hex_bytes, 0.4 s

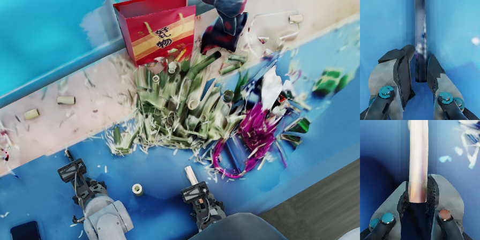R 61 1228 145, -23 72 66, 92 -6 38, 17. L -273 1229 188, -43 75 51, 84 12 52, 12. Camera 1246, 0 96 30, 100 0 0

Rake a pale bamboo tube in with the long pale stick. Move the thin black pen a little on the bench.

9FA9176C780480B80CFFF98A7D67B57F680B7EEFFF
